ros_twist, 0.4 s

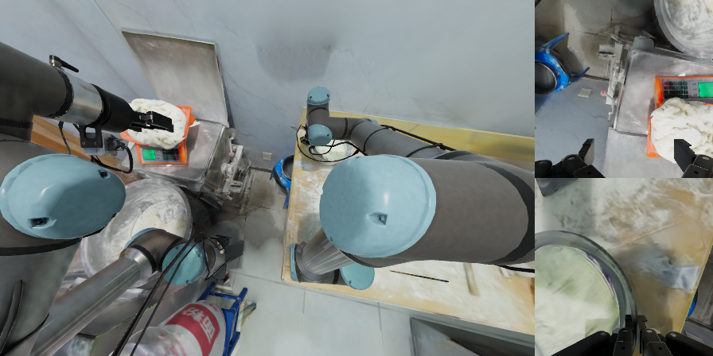R 543 -217 91, 3 -21 -98, -15 97 -21, 8. L 363 338 412, 46 0 -89, -1 100 0, 87. Camera 70 14 754, 39 1 -92, 2 -100 0

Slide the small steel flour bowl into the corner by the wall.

right_twist: {linear: {x: 0.001, y: 0.008, z: -0.001}, angular: {x: 0.00, y: 0.01, z: 0.00}}
right_gripper: {position: 0.024}
left_twist: {linear: {x: 0.000, y: 0.000, z: 0.000}, angular: {x: 0.00, y: 0.00, z: 0.00}}
left_gripper: {position: 0.088}
